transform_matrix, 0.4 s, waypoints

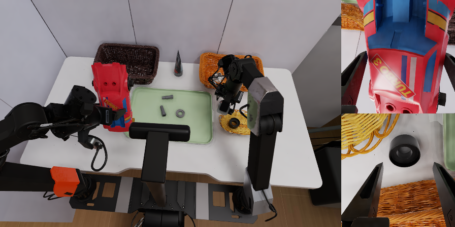R 385 -239 60, 13 -3 -99, 33 94 1, 58. L 206 180 244, 68 -29 -67, 22 96 -18, 90. Camera -109 -34 799, 49 3 -87, 8 -100 1
right matrix: -0.935 0.331 0.126 0.385 0.329 0.944 -0.033 -0.239 -0.130 0.011 -0.992 0.060; gripper: 0.058
left matrix: -0.697 0.222 0.681 0.206 0.025 0.958 -0.287 0.180 -0.716 -0.184 -0.673 0.244; gripper: 0.090

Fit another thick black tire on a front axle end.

right matrix: -0.932 0.338 0.131 0.393 0.336 0.941 -0.038 -0.245 -0.137 0.008 -0.991 0.030
left matrix: -0.697 0.224 0.682 0.206 0.024 0.957 -0.289 0.180 -0.717 -0.185 -0.672 0.244; gripper: 0.050
